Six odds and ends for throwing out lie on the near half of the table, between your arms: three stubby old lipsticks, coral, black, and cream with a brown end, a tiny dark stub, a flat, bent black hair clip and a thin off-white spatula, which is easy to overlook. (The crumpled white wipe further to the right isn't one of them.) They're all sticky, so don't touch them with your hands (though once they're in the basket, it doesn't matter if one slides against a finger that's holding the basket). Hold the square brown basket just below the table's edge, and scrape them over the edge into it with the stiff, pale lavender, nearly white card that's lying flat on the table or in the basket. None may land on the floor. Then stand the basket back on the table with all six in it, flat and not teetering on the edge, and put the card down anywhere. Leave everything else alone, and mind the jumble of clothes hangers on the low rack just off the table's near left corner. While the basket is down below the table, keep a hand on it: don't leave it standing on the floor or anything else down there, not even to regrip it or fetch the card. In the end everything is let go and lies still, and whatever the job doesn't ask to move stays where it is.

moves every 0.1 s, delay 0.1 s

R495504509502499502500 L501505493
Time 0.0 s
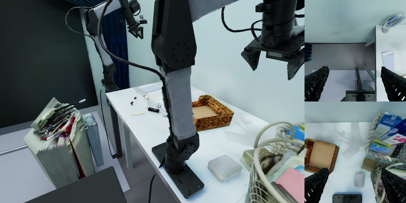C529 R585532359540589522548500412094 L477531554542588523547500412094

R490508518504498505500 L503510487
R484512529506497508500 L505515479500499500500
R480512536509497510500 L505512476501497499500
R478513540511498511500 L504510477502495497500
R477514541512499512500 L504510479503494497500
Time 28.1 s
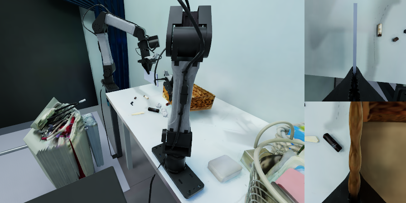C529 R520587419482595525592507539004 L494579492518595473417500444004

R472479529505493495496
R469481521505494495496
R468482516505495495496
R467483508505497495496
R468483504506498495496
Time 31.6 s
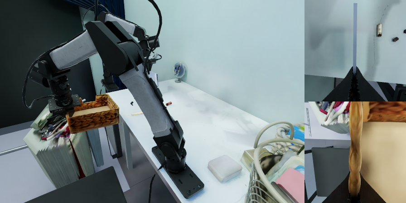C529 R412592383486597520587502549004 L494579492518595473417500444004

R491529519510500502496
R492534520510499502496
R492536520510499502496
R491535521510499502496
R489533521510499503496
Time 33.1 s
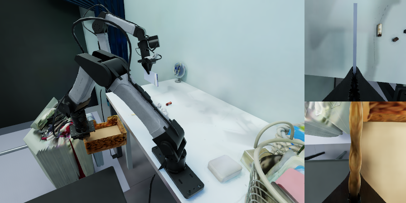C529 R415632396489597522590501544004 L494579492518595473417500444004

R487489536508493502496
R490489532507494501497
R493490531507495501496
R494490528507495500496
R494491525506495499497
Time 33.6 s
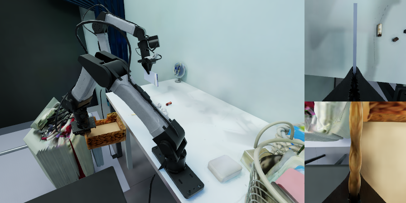C529 R413632404486596523589502546004 L494579492518595473417500444004

R493491525506495499496
R494490524506496499496
R496491524506496499496
R498491523505496498497
R498491520505496498496
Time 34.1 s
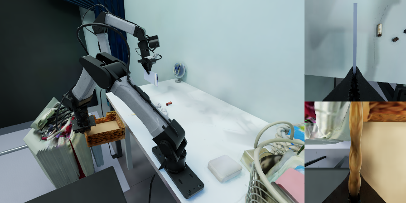C529 R411632408485596524589503546004 L494579492518595473417500444004

R499491518506496498496
R499491515506495498496
R499491514506495498496
R499491514506495498497
R499491514506496498496
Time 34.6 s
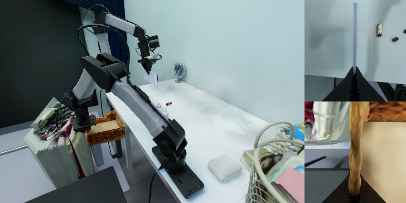C529 R411632409485596523589503546004 L494579492518595473417500444004

R499491514505497499496
R500493513505498499496
R502496509504499499496
R502498505503500499497
R500498502
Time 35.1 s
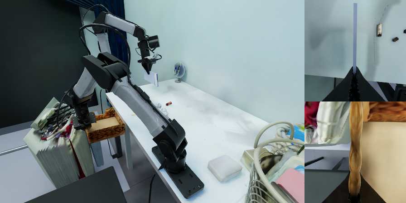C529 R411630412485595526587500550004 L494579492518595473417500444004

hold
hold
R498499500
R498499499
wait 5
L500502488
L501503476
L501505465
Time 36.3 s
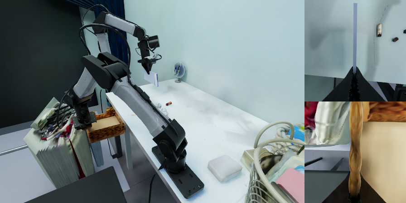C529 R411630413485595527587499550004 L494579490518595472417499444004

L504507459500499499500
L507515463500496499500
L509524468501495499500
L509535480502494500500
L510540490503495499500
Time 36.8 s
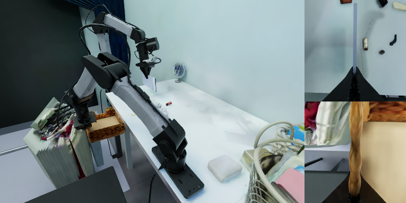C529 R411630413485595528587499550004 L492582475516594469415497448004

L510535496503495497500
L510528497503496496500
L508521495503497496500
L507518495503498496500
L503515494503498497500
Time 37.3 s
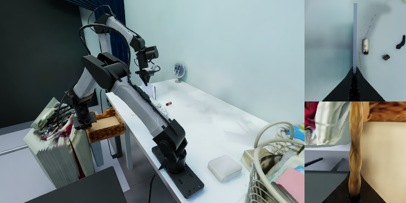C529 R411630413485595528587499549004 L491592472516594469416496445004

L499511494503498498500
L492508490503498498500
L485507486503498498500
L476507480
L471507479502497500500
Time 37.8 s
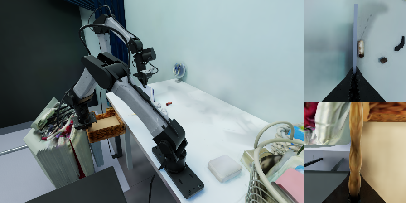C529 R411630413485595528587499549004 L487594468518594470416499446004

L470507482502496501500
L470507484503495501500
L470507485503495501500
L470507484503495500500
L470507485504494500500
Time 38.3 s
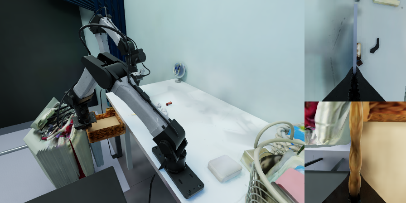C529 R411630413485595528587499549004 L475594459518593469415499448004

L471506485504494500500
L471506485504494500500
L472506486503494500500
L472506487503493500500
L473506487503493499500
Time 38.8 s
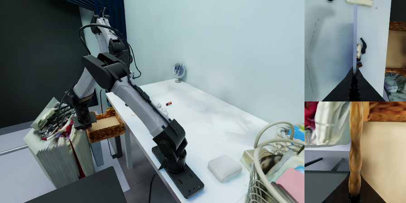C529 R411630413485595528587499549004 L462594449517593469414498449004

L474506487504495499500
L476506488504496499500
L480506489504497498500
L482506489504498498500
L482506487504500498500
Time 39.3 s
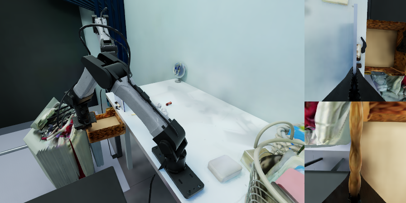C529 R411630413485595528587499549004 L450594443516593468414498450004

L480505484503501499500
L478504484503500499500
L477503485503499499500
L486491490503497499500
L497475492502496498500
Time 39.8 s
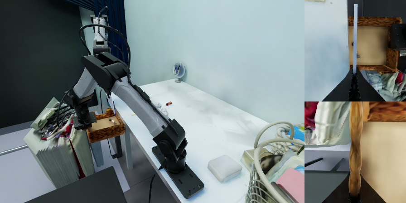C529 R411630413485595527587499549004 L440595439514594469411498454004

L512462493500496497500
L519459497500496496500
L530469504501497496500
L539478507501499497500
R502499497 L543488508502501497500
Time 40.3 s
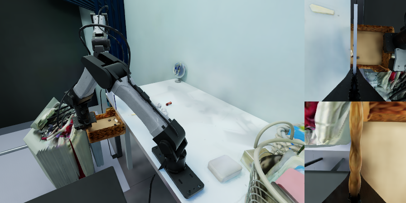C529 R411630413485595527587499549004 L444585437515594470413498450004

R503500494 L543491506501503497500
R505499491 L541492501500504497500
R503494491 L542494499500505497500
R500488490502500503497 L543496499501505498500
R497486490503500504497 L544496498501505498500
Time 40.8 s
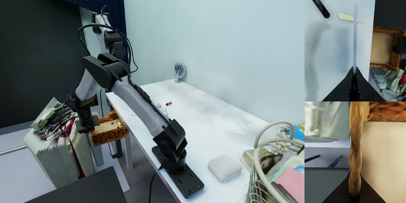C529 R416634409489596525587497549004 L461583442517594471415499448004

R496486489503500504497 L544496498500505498500
R497489489503500503497 L543496499500506498500
R500491489502500503497 L543497500501505498500
R501491490502500503497 L544497499501505498500
R502491490502501502497 L544498499501505499500
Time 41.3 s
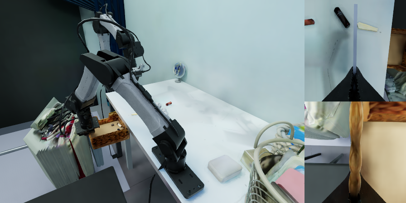C529 R418633404488596525587498550004 L478582444517594471415499448004

R500490490503501503497 L544499501501505499500
R499490489503500503497 L544499502501504499500
R500491489503500503497 L543499502501504499500
R501491490503501502497 L543500502501504500500
R501492491503501502497 L543501502501504500500
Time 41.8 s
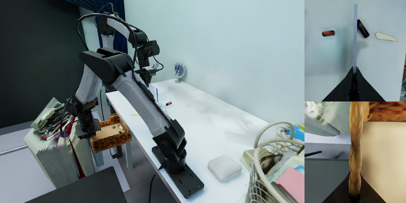C529 R421632398487596525587499550004 L495581446517594470414499449004

R502492491503501502497 L543502503501504500500
R503492490503501502497 L542502503502504500500
R503492490503501502497 L542503503502504501500
R503492491504501502497 L542503503502504501500
R502493491504501502497 L541505505502503501500
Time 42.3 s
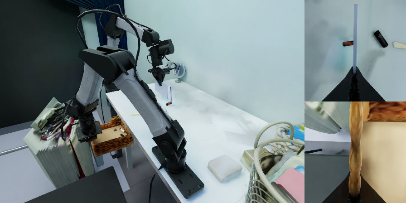C529 R424632392486596524587500550004 L513581447518594470413500450004

R503493491504501501497 L539506506502503502500
R500493495503501501497 L526506504502503502500
R500493497503501501497 L521511503502503503500
R501494498504501501497 L517515502502503503500
R503494496503501501497 L519517501501502502500
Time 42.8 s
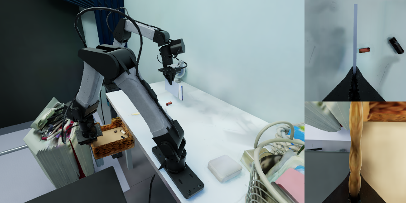C529 R426631388486596525587500550004 L527580449518594469413501451004

R501495497503501501497 L516517501
R499494499503501501497 L510517500
R498494500503501501497 L507516497
R499494500503500501497 L506517496
R499494500503500500497 L506520497
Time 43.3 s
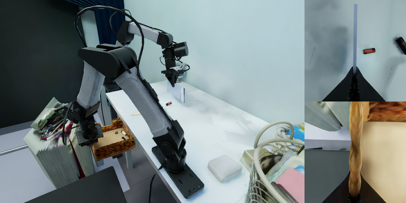C529 R427631386486596525587500549004 L530584450516594470413499451004

R500495500503500500497 L506523497
R499495500503500500497 L506525497
R500495500503501500497 L505527497
R500495500503501500497 L506524497
R499494501503501501497 L505521497
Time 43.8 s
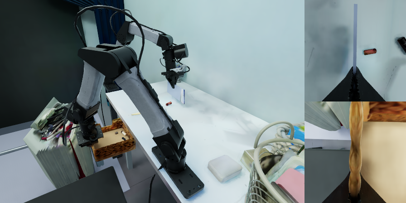C529 R427631386486596525587500550004 L530586450516594470413499451004

R499494502503500501497 L506518497
R498494503503500500497 L505517498
R498495503503500500497 L504517498
R498496502 L504517498
R498496501 L503515499
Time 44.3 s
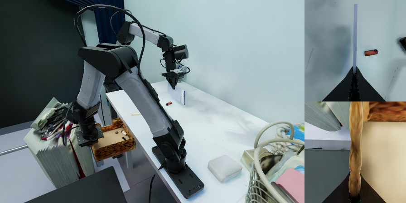C529 R428631386486595526587499549004 L531588450516594470412500452004

R499497501 L502509499
R499499501 L501502499
L501499499
L501499500
hold
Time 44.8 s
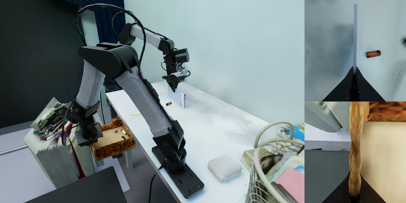C529 R427630386486595528587499550004 L531591449516594470412499452004

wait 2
L499504499
L497510497
L495513495
L495513494
L492508493
L487506491
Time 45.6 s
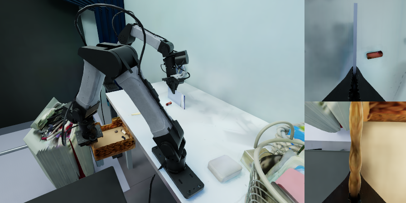C529 R427630386486595528587499549004 L531594449516594469412499452004

L478506487
L470506482
L461506478501500504500
L456506476501499505500
L454506479501499506500
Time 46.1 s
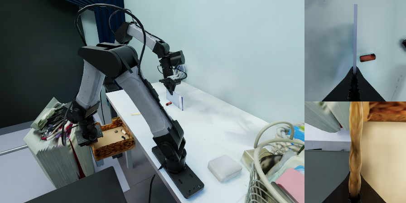C529 R427630386485595528587499549004 L526594444521593468412504454004

L453506483502498506500
L454506485503497506500
L454506487503497506500
L454505488504496506500
L455505489504496506500
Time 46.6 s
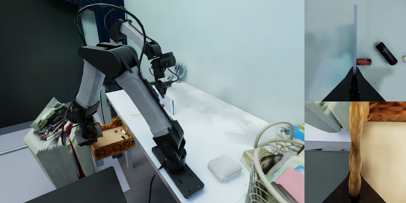C529 R427629386485595528587499549004 L513594435520592467411503455004

L455505489504496506500
L456505490504497505500
L455505491504497505500
L456505491504497504500
L456505491504496504500
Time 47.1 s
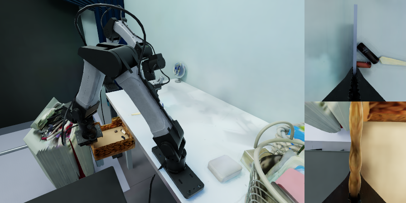C529 R427629386485595528587499549004 L500594428519592466411502455004

L456505492504496504500
L457505492504496504500
L457505492504496504500
L458505492504496504500
L458505493504496504500
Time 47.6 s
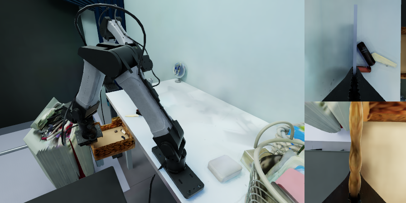C529 R427629386485595528587499549004 L487594421519592466411502455004

L458504494505496504500
L458504494505496504500
L459504495505496504500
L461504497505496504500
L464504499505495503500
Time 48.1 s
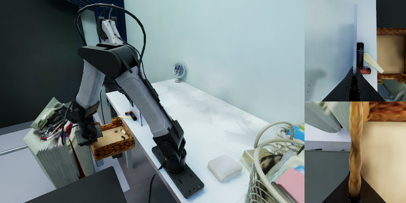C529 R427629386485595528587499549004 L474594413518592466411501455004

L466504499505495503500
L466504499505495503500
L466504498505495502500
L467503498505496502500
L468502497505496502500
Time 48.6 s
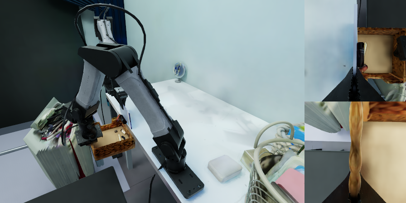C529 R427629386485595528587499549004 L463594408518592466411500454004

L479489501505496501500
L492474502504495500500
L508459504502495499500
L516451506500495498500
L522452514501496498500
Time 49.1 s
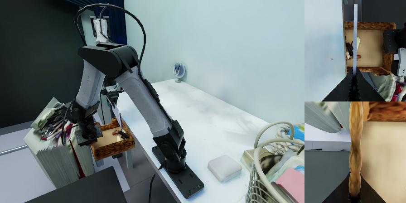C529 R427629386485595528587499549004 L455591407514594470411499454004

L525452519501497498500
L518458515
L508465509498500497500
L500473505498501498500
L500476503
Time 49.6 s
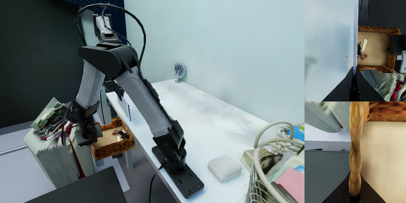C529 R427629386485595528587499549004 L463583410516595473413500450004

L500476502497500498500
L500476501497500498500
L501478500497500497500
L501484499497500498500
L501494500
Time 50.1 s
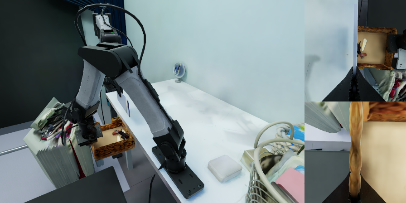C529 R427629386485595528587499549004 L462578411516594471413500451004

hold
L500503501
L500503500
L500503500
L500502500
L500503500
L500502500
L500503500
L500502500
L500502500
R490500494 L510503505502500498500
R478500488 L520504511503500495500
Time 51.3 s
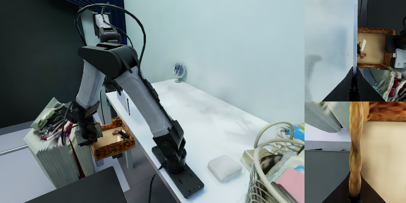C529 R427630386485595528587499549004 L462577411517594471413500451004

R468496483 L531504517505500493500
R465492480 L540505523506499491500
R479479487 L545506527507499489500
R493468495501504498497 L545507528508499488500
R506461502501504497497 L544507527508500487500
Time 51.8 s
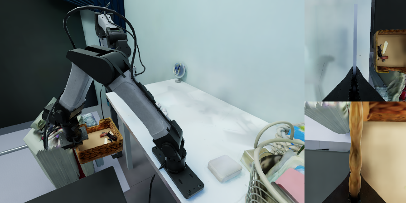C529 R412627379481595527585502553004 L473578417522594475413508452004

R508451505501504498497 L545505526507500487500
R503438506502503500497 L546504525506500487500
R497429509503503503497 L547504525506500486500
R497428509503503504497 L546503525506501486500
R502432508502502502497 L546503524506501486500
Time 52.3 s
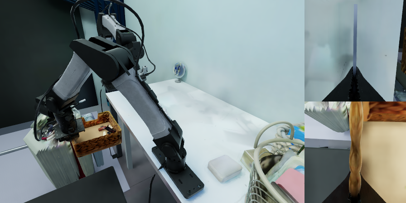C529 R412614379486595526586499552004 L488579427533593482414522453004

R507436507 L547502524506501486500
R508437507 L547502524506500486500
R510437509502503501497 L547504525507500486500
R512435510502503501497 L547505525508500486500
R522442516502502501497 L547507525508500486500
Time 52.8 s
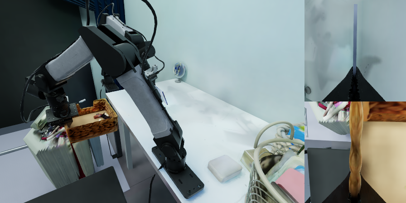C529 R410597379485596526586499551004 L504579435545588487418536456004

R532449521502502501496 L547509525508500487500
R543464525 L547512525508499488500
R547475526 L547513525509499488500
R549487523 L547514525509499488500
R545491522 L547513525509499488500
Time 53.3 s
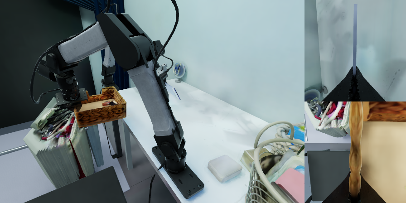C529 R422585388487595528588498547004 L520579444557582492423549459004

R540490521501497503497 L547512525508499487500
R535487523502496506497 L547512525508499487500
R532486524502496507497 L547511525508499487500
R531486524503496507497 L547511525508499487500
R531488524503495507497 L547510525508499488500
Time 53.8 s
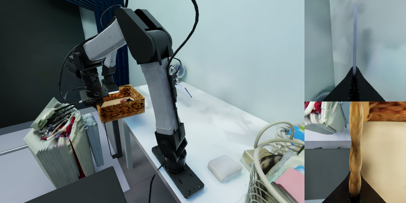C529 R440586396492596526589495546004 L535581453566575498430562465004

R531489523503495507497 L548509525507499487500
R531489523503495507496 L547512524506499488500
R531488524503495507496 L548513523505498487500
R531488523504495507497 L544520519504498488500
R530488523504495507496 L541525516503498489500
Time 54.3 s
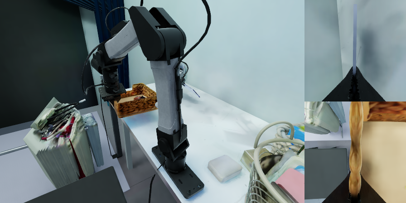C529 R456587405492597524589496545004 L549587462573569503435570470004

R530489523504494507496 L533524511501498491500
R529490524505494507497 L527521508500498492500
R525500522505494507497 L521515505499498493500
R521508519505494507496 L516513503499498494500
R509517513506494507496 L512512503499498495517
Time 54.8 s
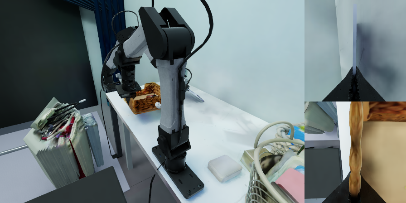C529 R471590413491597523589498545004 L557596465576565504439574472004

R500523510506495507496 L509511504499498497517
R493520509506495507497 L508510505499498497526
R491516510506496507497 L507508505499498497516
R492513511506497506497 L501508503499498498508
R493512509505498506497 L495509501
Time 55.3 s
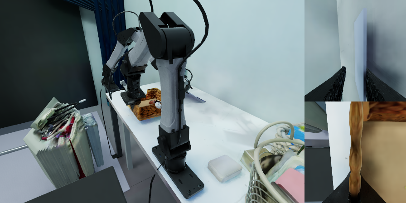C529 R474598414489597523588498548004 L558597464577563504440575472035

R494508508504498505497 L488510499
R494504507504498505497 L484508497
R495501505503498505517 L483500495499497498500
R496501504503498505517 L484491492498497496500
R496501503502498504528 L488477493498497495500
